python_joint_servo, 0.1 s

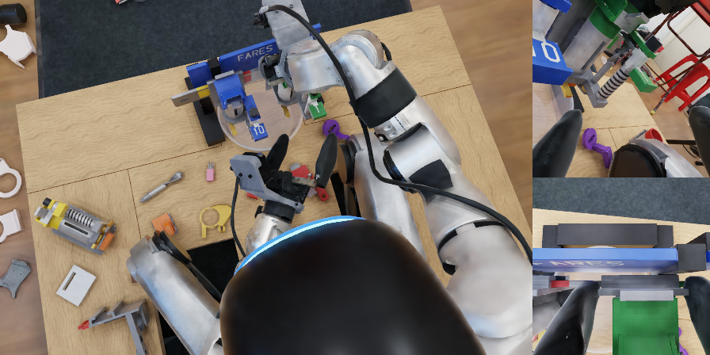R joints -73 -25 12 29 82 63 -55, 404 -117 358, 55 -3 -84, -5 -100 0, 58. L joints -24 9 -39 10 -46 -7 -5, 276 -99 330, 72 -69 -3, -51 -57 64, 83. Camera 118 34 942, 21 -9 -97, -38 -92 0
right.servo_j([-1.278, -0.441, 0.207, 0.515, 1.426, 1.108, -0.954])
right.gripper.move(0.058)
left.servo_j([-0.412, 0.158, -0.676, 0.169, -0.796, -0.118, -0.081])
left.gripper.move(0.083)

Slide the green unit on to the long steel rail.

right.servo_j([-1.281, -0.435, 0.213, 0.515, 1.423, 1.108, -0.948])
right.gripper.move(0.017)
left.gripper.move(0.085)
